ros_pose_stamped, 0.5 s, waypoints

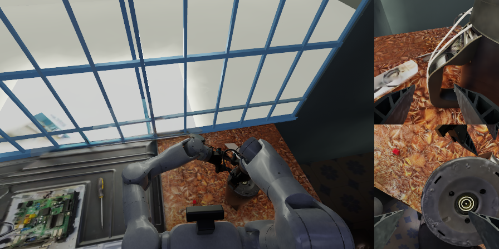R 245 -189 252, 1 1 -100, 58 -82 -1, 78. L 396 -208 117, -16 -85 -50, -98 19 -1, 49. Camera -99 68 1090, 63 -4 -77, -6 -100 1
right_pose: {position: {x: 0.2451, y: -0.1895, z: 0.2523}, orientation: {x: -0.953, y: -0.304, z: -0.005, w: 0.006}}
right_gripper: {position: 0.0784}
left_pose: {position: {x: 0.3959, y: -0.2075, z: 0.1168}, orientation: {x: 0.552, y: -0.668, z: 0.320, w: 0.383}}
left_gripper: {position: 0.0493}

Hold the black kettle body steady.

right_pose: {position: {x: 0.2452, y: -0.1920, z: 0.2265}, orientation: {x: -0.954, y: -0.301, z: 0.001, w: 0.002}}
left_pose: {position: {x: 0.3851, y: -0.2582, z: 0.0864}, orientation: {x: 0.548, y: -0.668, z: 0.319, w: 0.390}}
left_gripper: {position: 0.0490}
